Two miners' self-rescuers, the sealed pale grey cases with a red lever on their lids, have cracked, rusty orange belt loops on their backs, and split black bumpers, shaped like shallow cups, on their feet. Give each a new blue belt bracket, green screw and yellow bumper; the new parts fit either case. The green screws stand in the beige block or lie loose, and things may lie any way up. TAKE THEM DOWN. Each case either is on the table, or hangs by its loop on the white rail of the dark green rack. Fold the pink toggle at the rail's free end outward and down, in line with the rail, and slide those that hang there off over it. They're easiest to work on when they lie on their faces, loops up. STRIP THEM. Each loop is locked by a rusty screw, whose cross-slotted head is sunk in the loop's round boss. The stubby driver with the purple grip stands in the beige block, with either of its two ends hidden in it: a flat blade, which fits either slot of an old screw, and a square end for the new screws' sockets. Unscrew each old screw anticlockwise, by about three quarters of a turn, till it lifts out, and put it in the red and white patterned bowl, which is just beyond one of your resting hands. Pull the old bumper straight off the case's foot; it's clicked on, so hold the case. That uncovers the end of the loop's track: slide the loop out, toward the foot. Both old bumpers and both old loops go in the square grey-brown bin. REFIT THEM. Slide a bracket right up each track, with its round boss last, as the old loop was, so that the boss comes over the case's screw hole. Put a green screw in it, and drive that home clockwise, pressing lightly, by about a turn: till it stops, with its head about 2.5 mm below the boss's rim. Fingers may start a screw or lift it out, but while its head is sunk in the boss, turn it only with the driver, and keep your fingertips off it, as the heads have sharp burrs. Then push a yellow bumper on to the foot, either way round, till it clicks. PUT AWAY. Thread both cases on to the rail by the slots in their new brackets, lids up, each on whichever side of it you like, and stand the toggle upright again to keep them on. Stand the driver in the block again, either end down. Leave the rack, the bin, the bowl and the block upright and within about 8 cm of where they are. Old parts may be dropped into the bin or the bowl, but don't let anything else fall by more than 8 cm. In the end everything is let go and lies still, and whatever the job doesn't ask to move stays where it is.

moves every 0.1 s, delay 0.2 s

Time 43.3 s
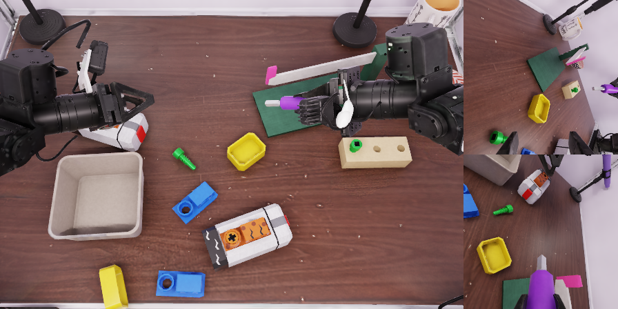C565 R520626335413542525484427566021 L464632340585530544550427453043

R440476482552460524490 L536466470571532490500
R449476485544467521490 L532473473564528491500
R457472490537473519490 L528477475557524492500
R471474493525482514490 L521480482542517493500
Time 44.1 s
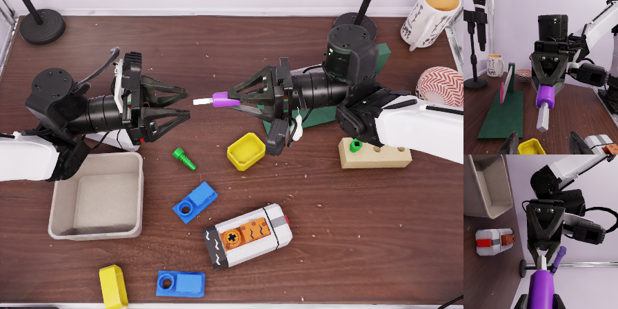C565 R496624333401512493488401507021 L482624333599494512511489401043

R493492494504496503490 L501495496508503499500
R493493494503497503490 L501495496507503499500
R493494494503497503490 L501496496507502499500
R494494495503497502490 L501496497506502499500
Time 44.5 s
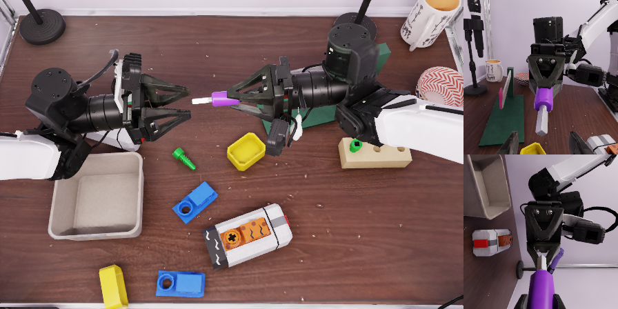C565 R496623333401511492489401506021 L482623333599493511510492401043

R496495497502498502490 L501498498504501499500
R499496499
R500498500
hold
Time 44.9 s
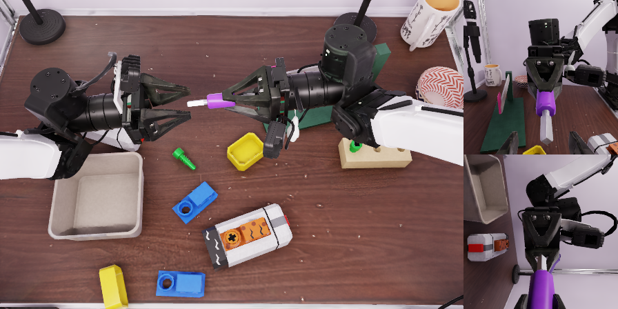C565 R494621332401509490491400502021 L482623332599491509508497400043

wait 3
L503501503498499500500
L507501505498497501500
L516500506498497501500
L524500506498496501500
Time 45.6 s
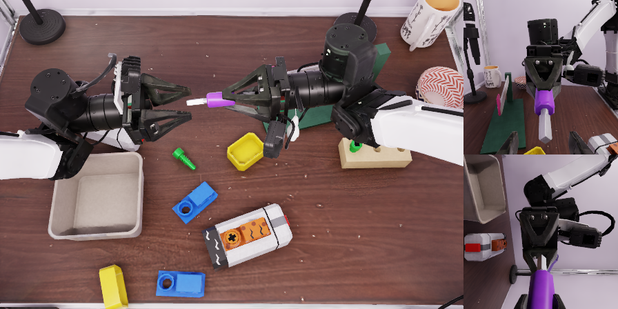C565 R494621332401508490491400502021 L483622331599491508507498400043

L528500507498496501500
L528502507497497501500
L519503507497497501500
L512503507497497501500
